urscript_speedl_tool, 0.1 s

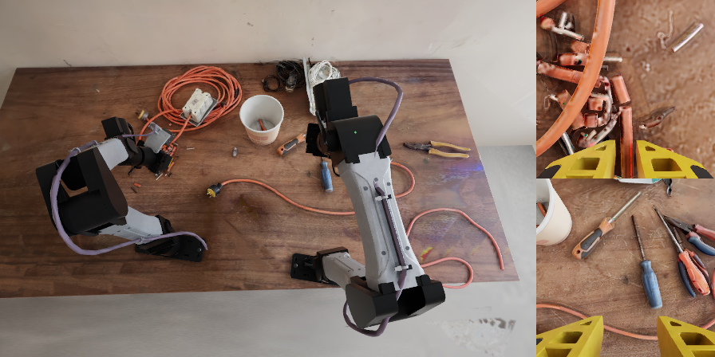R 136 572 305, 8 89 45, 99 -1 -15, 33. L -340 811 376, 26 89 38, 84 -2 -55, 12. Camera 826, 0 94 35, 100 0 0

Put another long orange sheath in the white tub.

speedl(in_tool([0.000, 0.000, 0.000, 0.00, 0.00, 0.00]), a=5) # right
rq_move(162) # right
speedl(in_tool([0.012, -0.003, -0.017, 0.05, 0.09, 0.03]), a=5) # left
rq_move(255) # left
